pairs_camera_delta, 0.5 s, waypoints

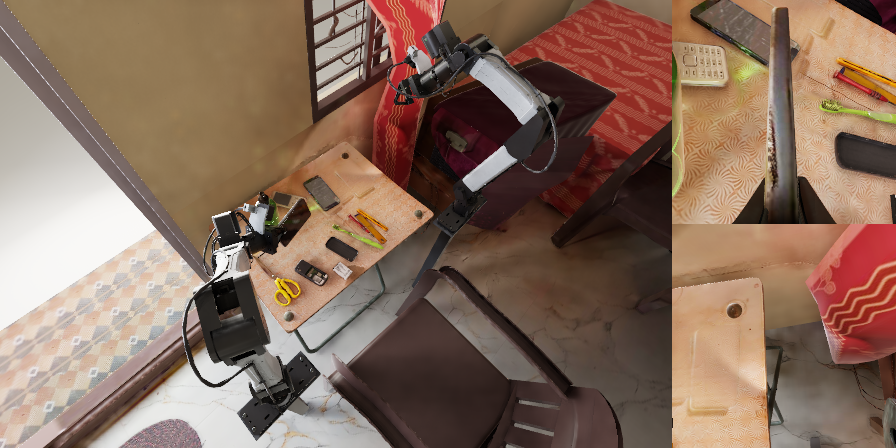R 223 -391 1001, -42 9 90, 79 -44 42, 97. L -161 18 960, 55 -30 78, 83 20 -52, 11. Camera 946, 0 -53 -85

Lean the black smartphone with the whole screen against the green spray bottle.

R: position x=+30 y=+3 z=+1 rotation rx=-2.5 ry=+3.1 rz=-9.9 grip=+1 | L: position x=-27 y=+13 z=-3 rotation rx=+2.6 ry=+7.4 rz=+8.8 grip=-11
